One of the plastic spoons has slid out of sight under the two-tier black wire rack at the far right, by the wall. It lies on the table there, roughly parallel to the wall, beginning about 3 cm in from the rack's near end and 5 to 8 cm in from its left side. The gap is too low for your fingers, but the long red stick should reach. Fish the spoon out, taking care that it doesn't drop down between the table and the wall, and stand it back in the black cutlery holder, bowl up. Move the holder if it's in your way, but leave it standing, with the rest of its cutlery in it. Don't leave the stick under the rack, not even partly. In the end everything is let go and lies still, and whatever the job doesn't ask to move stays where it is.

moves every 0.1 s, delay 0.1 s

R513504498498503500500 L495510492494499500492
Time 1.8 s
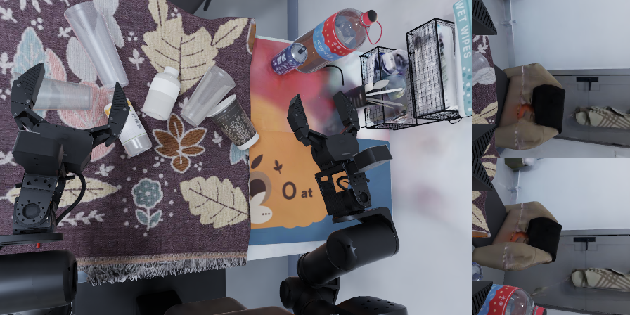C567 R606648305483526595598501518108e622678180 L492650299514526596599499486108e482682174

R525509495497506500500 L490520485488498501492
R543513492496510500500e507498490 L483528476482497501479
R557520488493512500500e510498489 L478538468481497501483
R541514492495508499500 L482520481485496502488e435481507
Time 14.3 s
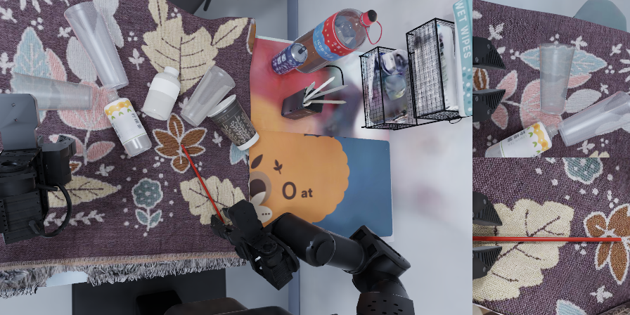C567 R576712226486596523586500551028e661658194 L477680268497595531599500511027e418610186

R501498504
R500498501
hold
hold
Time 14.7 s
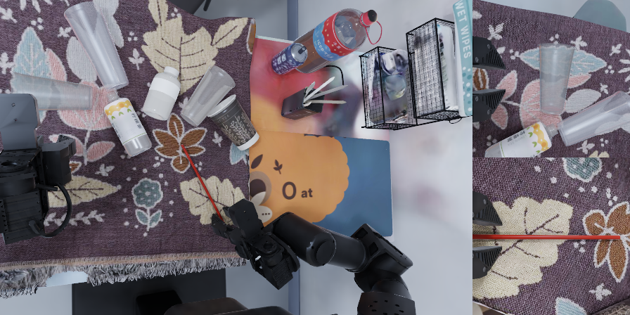C567 R576712227486596524586500550028e662657196 L477680268497595531599500511027e418610186

hold
hold
hold
hold
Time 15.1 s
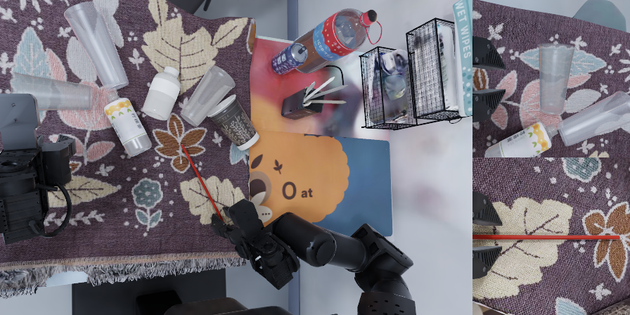C567 R576712227486596524586500550028e662657195 L477680268497595531599500511027e418610186

R502502499
R504504497
R503503496
R502503497e507491505
R502505498e508490506
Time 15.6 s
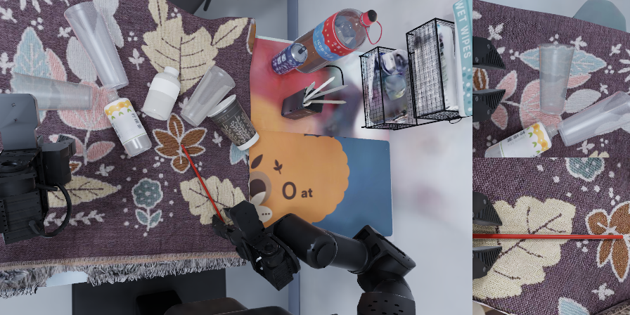C567 R577713226486596524587500550028e663655195 L477680268497595531599500511027e418610186

R503504499
R501503499
R500503500
R501503500
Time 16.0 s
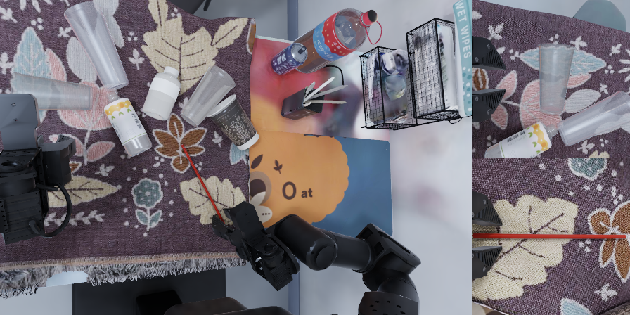C567 R577714226486596525586500551028e665653197 L477680268497595531599500511027e418610186

R501504499e504494505
R501504499e504494506
R501503501
R501504501
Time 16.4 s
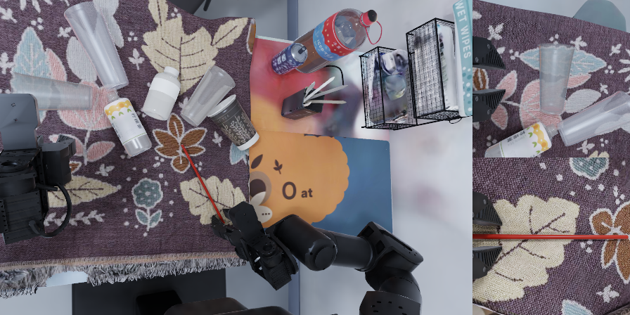C567 R577715226486596524586500551028e665652198 L477680268497595531599500511027e418610186

R501504500
R500500500
R500500500500500500500
hold
